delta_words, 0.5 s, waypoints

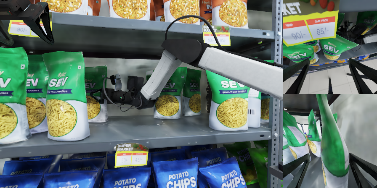R -199 21 628, -95 -10 30, 30 5 95, 98. L -265 -121 310, 2 54 84, 100 0 -2, 97. Camera 156, 0 3 100, 100 0 0

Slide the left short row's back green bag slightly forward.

R left 16 down 6 away 29 tipaway 1 tipright 3 open 1 L right 0 open 1
